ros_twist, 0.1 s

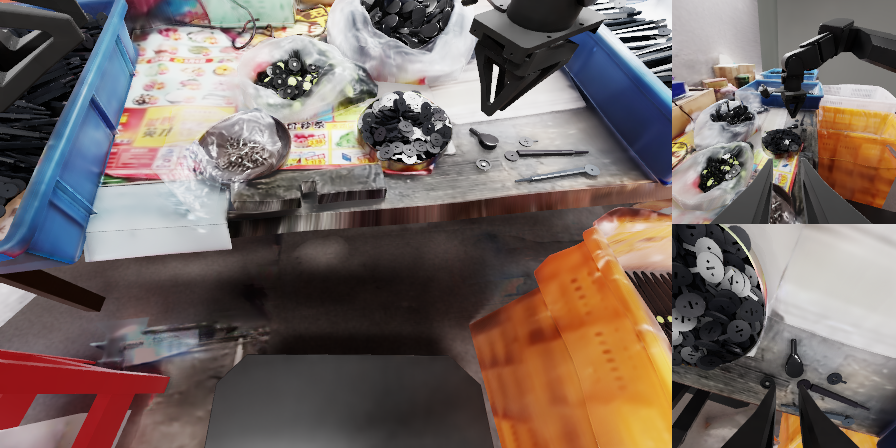R 514 -158 62, -2 -2 -100, 48 -87 1, 17. L 427 207 190, 30 -95 1, -95 -30 0, 21. Base. Camera 216 26 292, 50 1 -87, 1 -100 0

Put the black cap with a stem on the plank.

right_twist: {linear: {x: -0.047, y: -0.103, z: 0.135}, angular: {x: 0.03, y: 0.03, z: -0.02}}
right_gripper: {position: 0.018}
left_twist: {linear: {x: 0.000, y: 0.000, z: 0.000}, angular: {x: 0.00, y: 0.00, z: 0.00}}
left_gripper: {position: 0.022}
cmd_vel: {linear: {x: 0.000, y: 0.000}, angular: {z: 0.00}}
